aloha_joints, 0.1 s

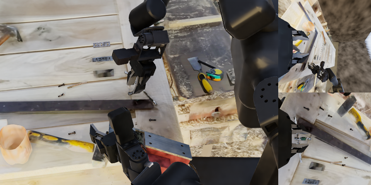R joints -67 -62 84 -126 -119 45 -54, 351 -154 38, 30 17 -94, 49 -87 0, 38. L joints -64 93 -68 -130 78 12 -22, 419 182 276, 47 -81 -34, -86 -50 0, 51. Camera 317 806 1173, 1 -63 -77, -100 -1 0
[-1.116, 1.618, -1.178, -2.266, 1.355, 0.202, -0.389, 0.47, -1.177, -1.087, 1.472, -2.192, -2.085, 0.788, -0.951, 0.36]

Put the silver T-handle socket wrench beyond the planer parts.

[-1.116, 1.618, -1.178, -2.266, 1.355, 0.202, -0.389, 0.48, -1.148, -1.077, 1.488, -2.173, -2.039, 0.773, -0.926, 0.35]
